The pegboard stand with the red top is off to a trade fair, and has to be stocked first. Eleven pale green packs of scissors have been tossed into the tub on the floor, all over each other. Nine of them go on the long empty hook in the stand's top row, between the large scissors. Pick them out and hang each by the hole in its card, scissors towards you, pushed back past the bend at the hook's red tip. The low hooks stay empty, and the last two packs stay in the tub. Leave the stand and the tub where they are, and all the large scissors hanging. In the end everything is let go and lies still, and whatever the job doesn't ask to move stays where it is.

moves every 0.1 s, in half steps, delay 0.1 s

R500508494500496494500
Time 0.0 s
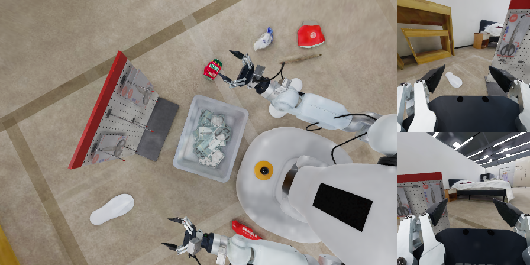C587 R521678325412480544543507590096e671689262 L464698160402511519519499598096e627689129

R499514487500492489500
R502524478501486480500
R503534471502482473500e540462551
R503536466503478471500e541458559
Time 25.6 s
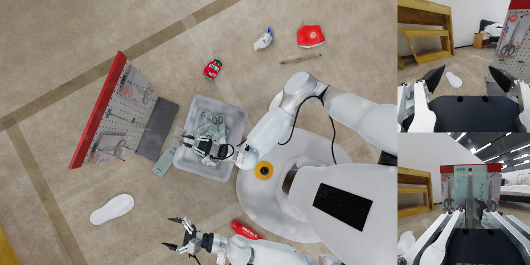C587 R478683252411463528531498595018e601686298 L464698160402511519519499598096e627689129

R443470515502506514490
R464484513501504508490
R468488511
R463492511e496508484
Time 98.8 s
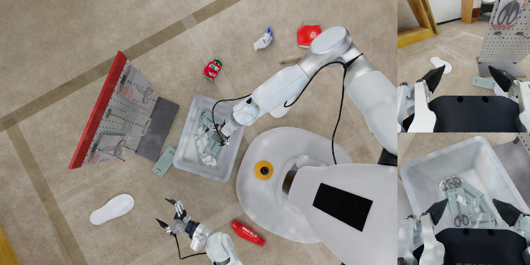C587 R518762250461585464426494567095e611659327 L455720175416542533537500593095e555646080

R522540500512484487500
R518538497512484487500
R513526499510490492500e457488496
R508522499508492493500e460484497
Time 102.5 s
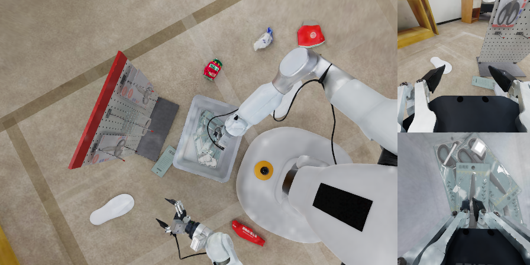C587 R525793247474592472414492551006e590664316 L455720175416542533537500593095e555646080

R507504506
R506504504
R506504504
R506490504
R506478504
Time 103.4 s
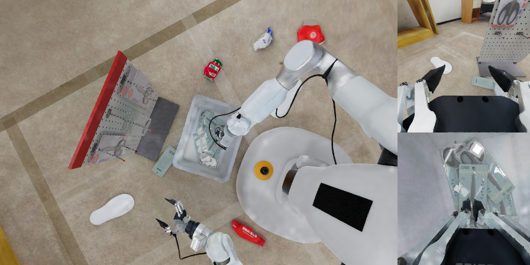C587 R527782248475593473414492551005e592659321 L455720175416542533537500593095e555646080

R493458494e495472513
R493482492e489484505
R496494495
R496496491
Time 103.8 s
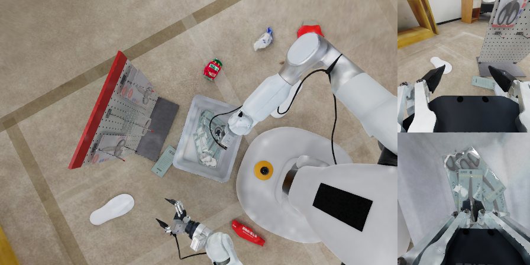C587 R527779248475593473415492551005e592655323 L455720175416542533537500593095e555646080

R493494492
R494494492
R496496495
R496498495
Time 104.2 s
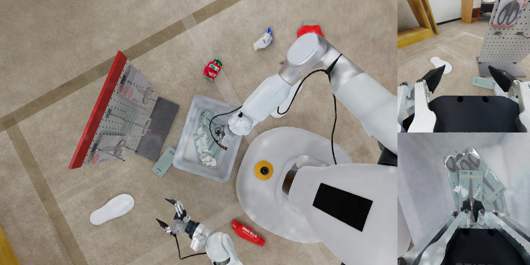C587 R527779247475593473415492551005e592655323 L455720175416542533537500593095e555646080

R497498497
hold
hold
hold
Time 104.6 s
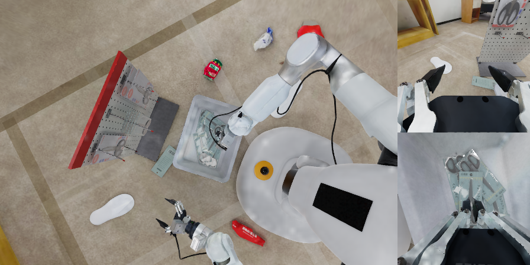C587 R526779247475593472415492551005e592655323 L455720175416542533537500593095e555646080

R499490507498500494540
R499480513498500490540
R492476523500502489540
R494480522498502490540
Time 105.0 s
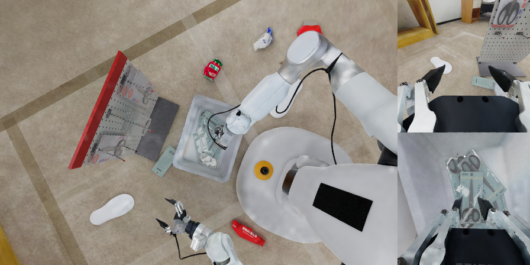C587 R526775248480594471414498551044e591653323 L455720175416542533537500593095e555646080

R495488515500500496540e482474503
R497498510502500499539e486482502
R503502503502498499525
R504502498500500500512
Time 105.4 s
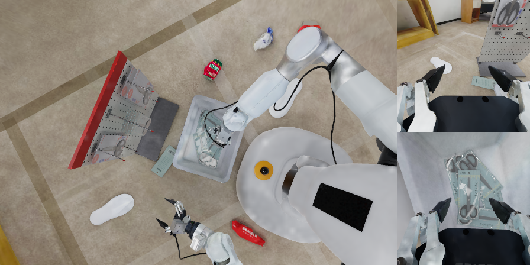C587 R526774250482594471414500552093e589650324 L455720175416542533537500593095e555646080

hold
hold
hold
hold
R498522494501500502460
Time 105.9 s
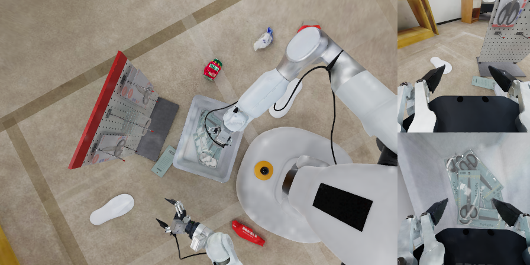C587 R526774250482594471414500552095e588651323 L455720175416542533537500593095e555646080

R492544490500502504460
R491566489500502506460
R492574490502502506467
R497556493502502504479
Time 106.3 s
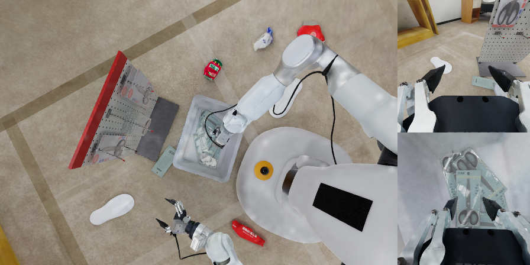C587 R524786248477593471415496553042e587656320 L455720175416542533537500593095e555646080

R498542496501500502489
R496540502e481512480
R497532503e480508482
R497520503
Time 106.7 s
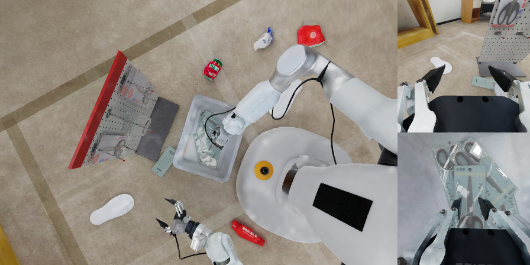C587 R524792247477593471415496553036e585660316 L455720175416542533537500593095e555646080

R494510502
R497510503
R500510504502500499472
R502510506502500499472
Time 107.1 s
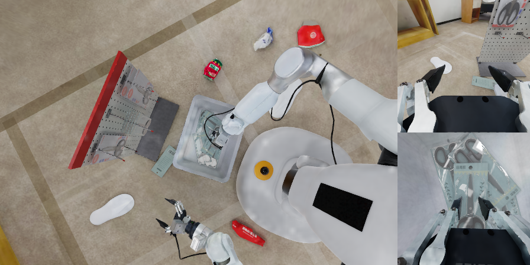C587 R522793247477593470415495553024e584660315 L455720175416542533537500593095e555646080

R504508509504500498479
R507508506504500498490
R507508506502500499490
R507508506502500499490
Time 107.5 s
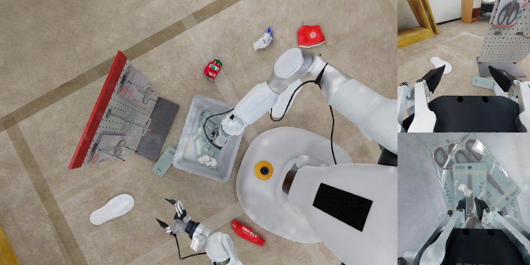C587 R522793247476593471415495553019e584660315 L455720175416542533537500593095e555646080

R507494508
R507482508
R504458505
R496440502
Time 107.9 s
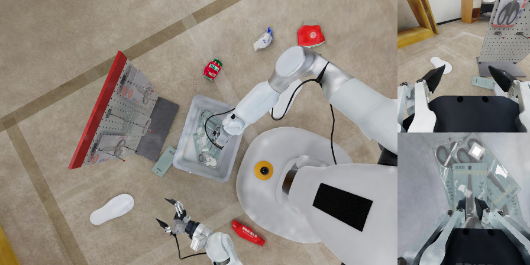C587 R524790248478593472415496553019e585658317 L455720175416542533537500593095e555646080

R494434500
R494438500e496456523
R494462500e492470512
R496486502
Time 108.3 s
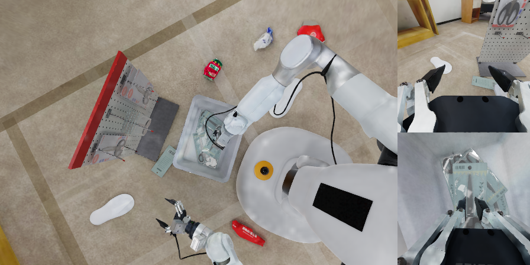C587 R523779247477593471415495553019e585652321 L455720175416542533537500593095e555646080

R502500504
R500500504
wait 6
R494470500493506503490
R488440503483512505490
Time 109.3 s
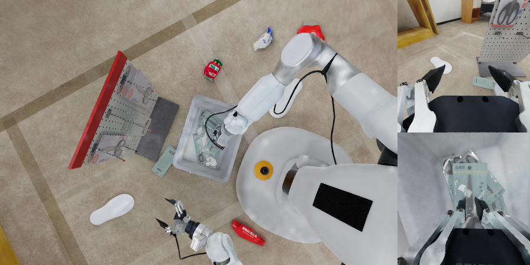C587 R524777247476593470416496554019e588650323 L455720175416542533537500593095e555646080

R476416505475518512490
R470410506475522519490
R472418505479526522490
R471428499479526524490
